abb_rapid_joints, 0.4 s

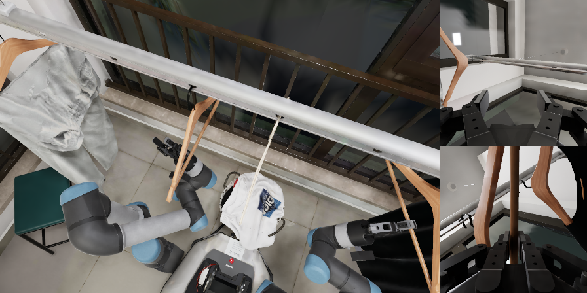R joints -192 -123 119 -59 119 226, 340 -406 1153, 28 -55 78, 36 -69 -62, 10. L joints -222 -100 135 -152 64 229, 337 370 1054, -1 60 80, 1 -80 60, 60. Camera 17 11 1942, 39 17 -91, 40 -92 0
T_ROB_R: MoveAbsJ [-191.7,-122.9,118.6,-59.2,118.8,226.0], vmax, fine, tool0;
T_ROB_R: g_MoveTo 10.4;
T_ROB_L: MoveAbsJ [-222.0,-100.1,134.9,-151.6,64.0,228.9], vmax, fine, tool0;
T_ROB_L: g_MoveTo 60.0;

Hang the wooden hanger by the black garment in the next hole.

T_ROB_R: MoveAbsJ [-189.2,-120.2,118.0,-65.0,121.5,222.0], vmax, fine, tool0;
T_ROB_R: g_MoveTo 0.4;
T_ROB_L: g_MoveTo 60.1;
